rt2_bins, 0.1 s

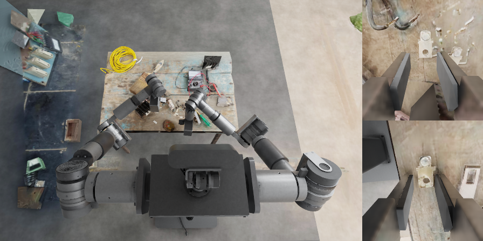R 361 -2 12, 0 0 -100, 99 -10 0, 19. L 496 181 28, 0 -1 -100, -100 4 0, 22. Camera -43 55 1203, 35 -1 -94, 0 -100 1

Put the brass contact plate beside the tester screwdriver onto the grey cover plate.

0 128 128 128 128 128 128 213 128 128 128 128 128 128 185
